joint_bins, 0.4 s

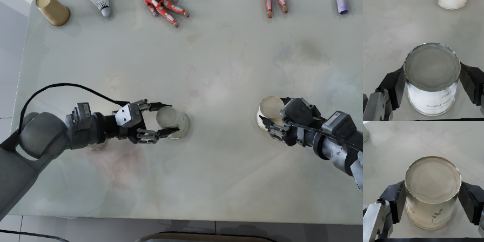R joints -78 49 14 88 17 -3 -31, 390 -189 61, 53 58 -62, 73 -68 0, 56. L joints 64 -56 1 -87 -4 6 40, 371 43 57, 29 -72 -63, -93 -37 0, 57. Camera 146 -200 851, 26 26 -93, 7 -97 -25

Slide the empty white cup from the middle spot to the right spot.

128 127 129 128 129 128 127 138 127 127 128 129 128 129 128 140
